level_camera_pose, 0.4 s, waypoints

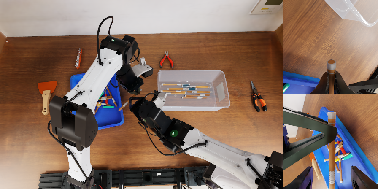R -25 634 213, -52 55 65, 45 83 -34, 45. L -16 641 264, 32 92 -22, 61 -38 -70, 7. Camera 794, 1 93 37, 100 -1 0
R494658303448555565545583466045 L496660316532592478561462430007

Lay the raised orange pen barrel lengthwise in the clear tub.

R491659306447552567545584470046 L496658316533592479560462429000
